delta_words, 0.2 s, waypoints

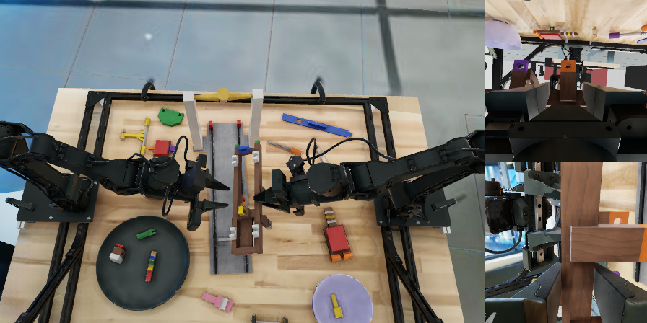R 60 821 261, -91 42 -2, 42 90 -7, 22. L -29 866 284, 93 36 -6, 4 8 100, 40. Camera 1037, 2 92 40, 100 -2 0

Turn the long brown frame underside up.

R right 1 near 1 tipaway 0 close 22 L right 12 up 4 away 1 tipaway 0 close 1
